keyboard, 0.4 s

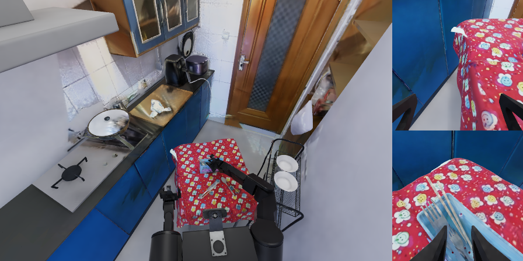R 83 1127 749, -65 46 60, 65 -7 75, 29. L -199 1156 541, -8 39 92, 100 0 9, 99. Camera 1253, -1 71 70, 100 1 0

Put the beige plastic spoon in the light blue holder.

R> d29 f3 s31 k12 e4 l9
